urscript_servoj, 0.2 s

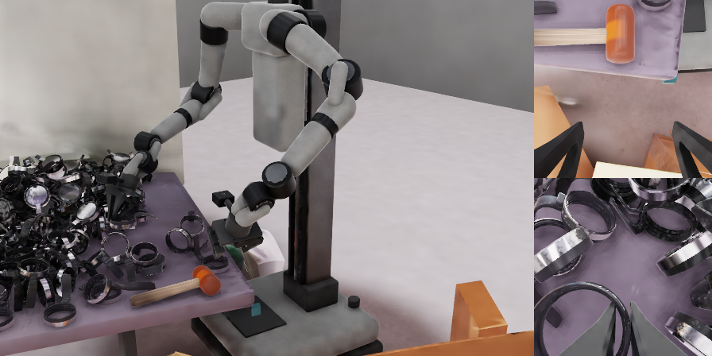R joints 1 25 -27 -93 14 34 -4, 519 -105 101, 57 30 -76, 47 -88 1, 11. L joints -5 72 -25 -83 2 -26 -61, 379 363 165, -2 -50 -87, -100 4 0, 69. Torso joints 551. Base. Camera 970 1543 827, -47 -81 -34, -86 51 0
servoj([0.0216, 0.4438, -0.4672, -1.6265, 0.2522, 0.6021, -0.0665]) # right
rq_move(223) # right
servoj([-0.0937, 1.2498, -0.4340, -1.4471, 0.0283, -0.4616, -1.0720]) # left
rq_move(59) # left
set_torso([0.551])
set_base([0.000, 0.000, 0.0000])

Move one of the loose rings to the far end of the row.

servoj([0.0558, 0.5779, -0.4804, -1.7349, 0.2777, 0.5846, -0.1168]) # right
rq_move(255) # right
rq_move(56) # left
set_base([0.000, 0.000, 0.0017])
